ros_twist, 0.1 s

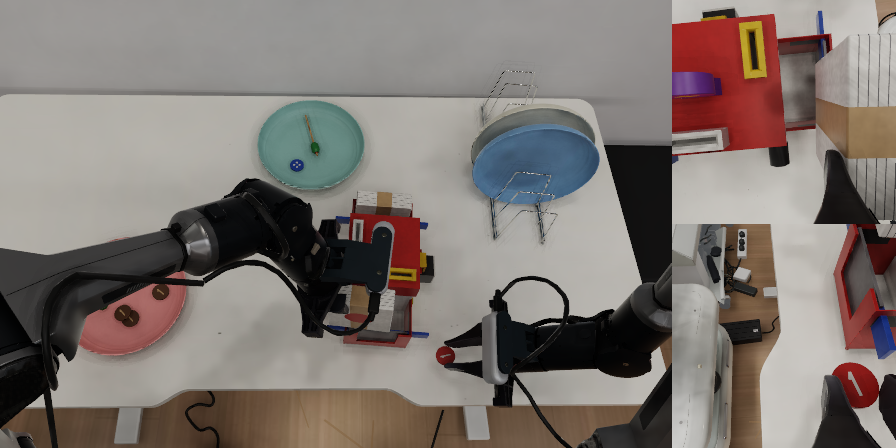R 170 -189 78, 8 74 -67, 100 -9 3, 27. L 223 -22 189, -5 -33 -94, -99 15 0, 28. Camera -2 1 854, 44 -2 -90, -1 -100 2

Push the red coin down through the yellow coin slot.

right_twist: {linear: {x: 0.003, y: 0.001, z: -0.001}, angular: {x: 0.00, y: 0.00, z: 0.00}}
right_gripper: {position: 0.022}
left_twist: {linear: {x: 0.002, y: -0.067, z: 0.003}, angular: {x: 0.10, y: -0.03, z: 0.12}}
left_gripper: {position: 0.017}
